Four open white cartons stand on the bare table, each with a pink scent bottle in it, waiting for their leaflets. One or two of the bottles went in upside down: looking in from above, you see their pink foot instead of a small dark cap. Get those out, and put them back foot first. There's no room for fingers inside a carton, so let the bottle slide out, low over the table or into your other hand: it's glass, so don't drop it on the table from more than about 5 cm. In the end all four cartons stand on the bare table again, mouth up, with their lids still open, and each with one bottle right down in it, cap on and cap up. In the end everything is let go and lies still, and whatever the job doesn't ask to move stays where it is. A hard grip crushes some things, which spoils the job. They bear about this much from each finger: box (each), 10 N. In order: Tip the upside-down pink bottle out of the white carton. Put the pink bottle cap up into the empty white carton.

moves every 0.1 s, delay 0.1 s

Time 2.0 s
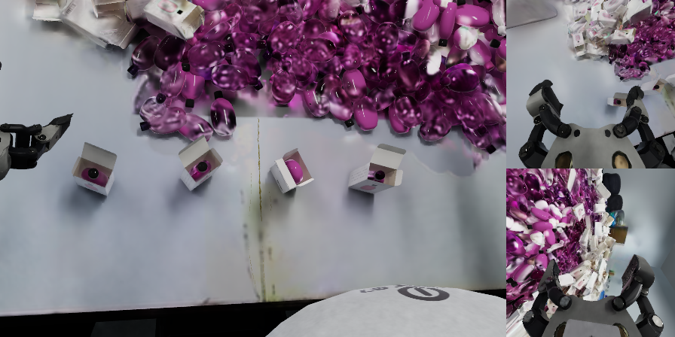C573 R637640343469534589490406533120e684608214 L467665302526559577596495472120e476651182

R449482518509476472500e503449546
R443489512508474472500e496450548
R439493507509473472500e489450547
R437498502508472473500e483452547
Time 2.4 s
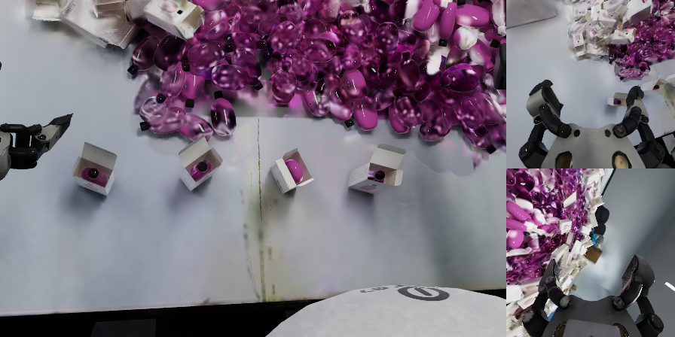C573 R615633348453537580446416506120e684588233 L467665302526559577596495472120e476651182

R435505495507471473500e476455546
R436512489507470474500e470457545
R437518482506469475500e464460543
R442525477505469474500e459464540
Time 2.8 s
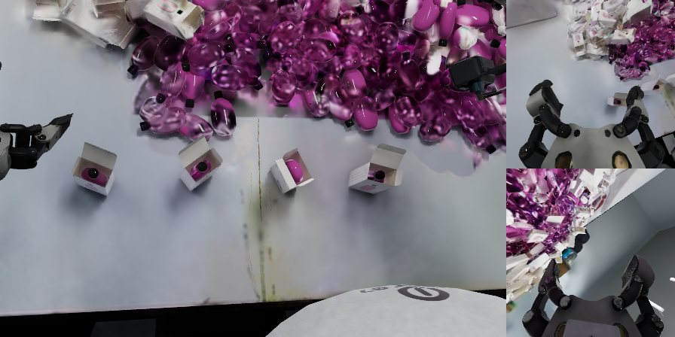C573 R588635344438548561424443468120e673569251 L467665302526559577596495472120e476651182

R446530472504469475500e455468537
R452533468503469476500e451472533
R460536464503469476500e449476529
R467538463503470477500e447480525
